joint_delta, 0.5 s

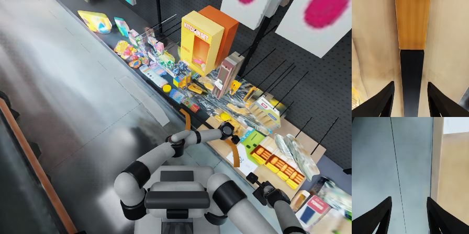R joints -67 140 -105 -131 10 20 -38, 25 -430 138, 1 -1 -100, 63 -78 1, 43. L joints -51 -39 -82 -43 -34 33 -79, 384 -281 81, 10 10 -99, -72 69 0, 40. Camera 2 -1 1114, 44 0 -90, -1 -100 -1

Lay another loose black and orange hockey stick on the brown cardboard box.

R500500500500500500500501 L470516511467512509485503
